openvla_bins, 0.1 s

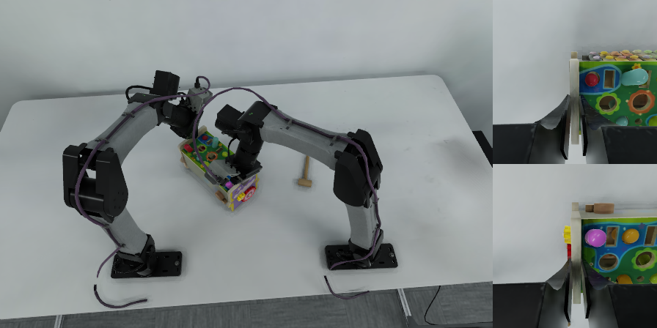R -12 50 847, -31 74 60, -71 -60 38, 11. L -168 -100 933, 43 6 90, 71 59 -38, 11. Camera 898, -2 -50 -86

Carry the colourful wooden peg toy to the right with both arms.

128 128 128 128 128 128 0 128 128 128 128 128 128 0
